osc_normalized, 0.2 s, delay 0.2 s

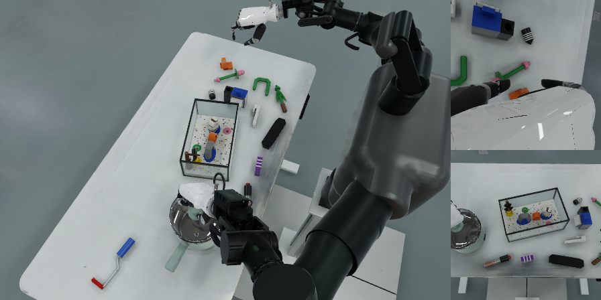R 485 -347 203, 28 44 -85, 90 20 39, 37, tips -29 95 192, -31 166 205, -32 117 142, -51 122 141, -69 129 139. L 346 278 158, 19 19 -96, 69 -73 -1, 30, tips 12 99 199, 12 160 209, 20 115 147, 38 118 146, 56 125 146. Camera 148 525 1002, 21 -46 -86, -91 -41 0

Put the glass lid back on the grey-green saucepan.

[0.000, 0.000, 0.000, 0.000, 0.000, 0.000, 0.22, 0.000, 0.000, 0.000, 0.000, 0.000, 0.000, 0.000, 0.000, 0.000, 0.000, 0.000, 0.000, 0.000, 0.000, 0.000, 0.000, -0.001, -0.044, -0.014, -0.033, 0.003, 0.99, 0.000, 0.000, 0.000, 0.000, 0.000, 0.000, 0.000, 0.000, 0.000, 0.000, 0.000, 0.000, 0.000, 0.000, 0.000]
